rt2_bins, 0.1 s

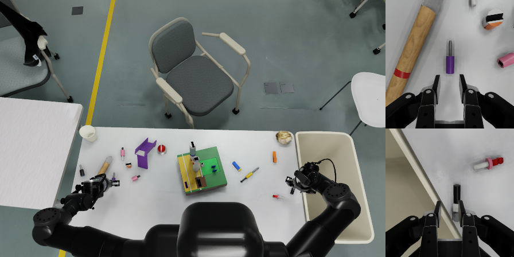R 313 -454 81, -2 -18 -98, 41 89 -17, 30. L 296 453 61, 26 3 -97, 11 -99 0, 31. Camera 28 29 1372, 41 3 -91, 6 -100 0

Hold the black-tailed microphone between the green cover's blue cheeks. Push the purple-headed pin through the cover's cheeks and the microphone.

0 129 126 127 126 128 130 170 127 128 127 128 129 128 165
